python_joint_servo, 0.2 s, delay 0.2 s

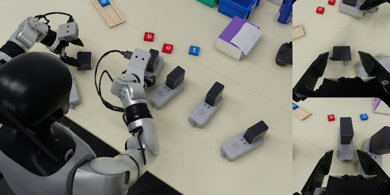R joints -57 -7 39 21 70 40 -55, 390 25 51, 74 13 -66, 18 -98 1, 62. L joints -37 52 -8 27 -7 25 -71, 342 235 56, 41 -56 -72, -80 -59 1, 77. Camera -134 -335 966, 43 29 -85, 56 -83 0
right.servo_j([-1.002, -0.114, 0.680, 0.362, 1.214, 0.703, -0.959])
right.gripper.move(0.062)
left.servo_j([-0.638, 0.908, -0.135, 0.466, -0.126, 0.435, -1.233])
left.gripper.move(0.077)

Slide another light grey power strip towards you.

right.servo_j([-1.004, -0.114, 0.677, 0.362, 1.209, 0.696, -0.959])
left.servo_j([-0.629, 0.953, -0.111, 0.434, -0.145, 0.458, -1.264])
left.gripper.move(0.078)
